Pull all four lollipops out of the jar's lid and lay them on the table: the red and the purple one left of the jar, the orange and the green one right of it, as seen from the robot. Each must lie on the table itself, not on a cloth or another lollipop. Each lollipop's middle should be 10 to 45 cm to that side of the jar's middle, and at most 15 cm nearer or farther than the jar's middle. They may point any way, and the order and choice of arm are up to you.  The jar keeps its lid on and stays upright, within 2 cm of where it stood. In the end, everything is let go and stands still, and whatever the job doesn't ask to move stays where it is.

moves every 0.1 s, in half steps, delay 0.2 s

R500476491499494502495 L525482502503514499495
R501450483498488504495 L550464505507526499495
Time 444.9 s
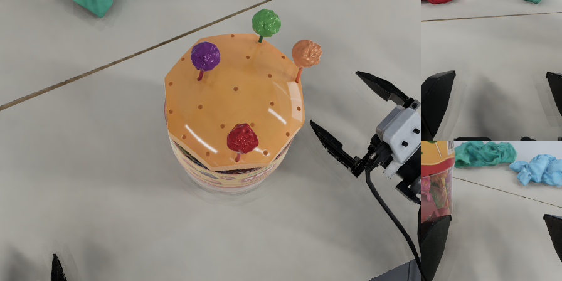C575 R539691318429509570569489571082e582681241 L441699268487524596599497515081e476682188

R500428476498482505495 L581438509511536496495
R500422476499482508495 L597424512511540496495
R500424476497482507495 L606416512511540496495
R500424476497482507495 L608416512511540496495
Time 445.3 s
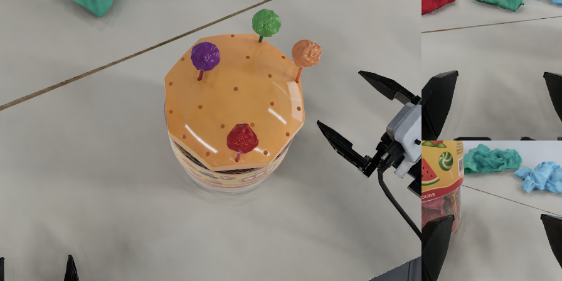C575 R539682315424508564563491577074e586679241 L451691269503520598600496497075e475680186

R500424476498482505495 L608416512511540494495
R498422475497484507495 L608414512511540494495
R496422479497484507495 L605410515511540494495
R495422481497484507495 L601410514509540495495
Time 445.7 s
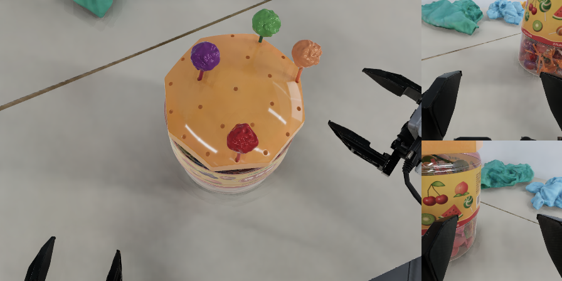C575 R539669311417507555555494583067e591674243 L469676272526513596596496474068e471678187

R494424484497482507495 L594410515507540494495
R493422486497482507495 L589410515505540493495
R490424489497482507495 L581410520504540495495
R488424493498484505495 L573412523502538495495e441452601
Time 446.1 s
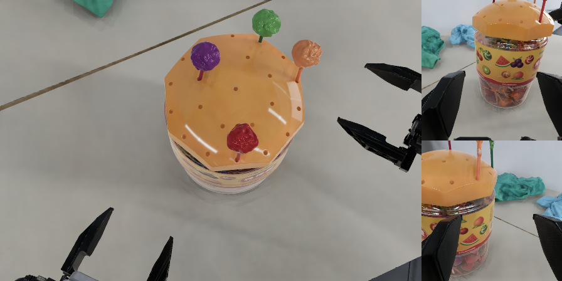C575 R537658309412505547547497588061e595670247 L484660275546506588589498454062e464676195

R484426497498484505495 L554428521501536494495e454450585
R481428505495484507495 L539442521499534493495
R490456509493492506495 L517470516497520492495
R499484506494498504495 L502492510495508496495
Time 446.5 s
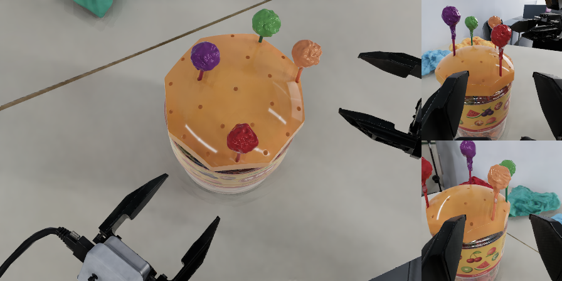C575 R533643307406502535535498594053e596664255 L497642279568500574574502432055e455669212

R506500507 L496504505495502498495
R506498507 L495500502
R506498507 L494498504
R507496505 L497496503
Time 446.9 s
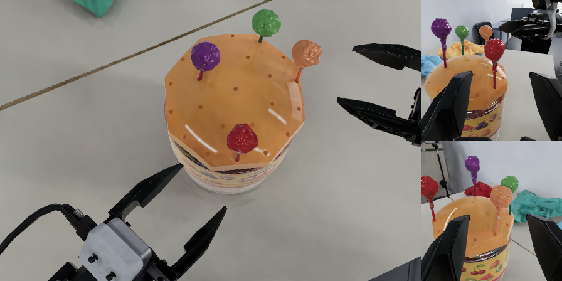C575 R532641307406502533533500594049e596662258 L498642280571501571571499429049e454667216

R507496505 L497496503
R505496502
hold
hold
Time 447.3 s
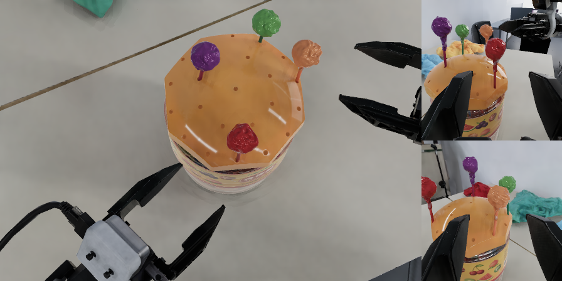C575 R533641308406501534534501594049e596661258 L498642280571501571571498429049e454667216

hold
hold
R484500506 L514498517
R468500512 L529498533
R455504517 L540504544
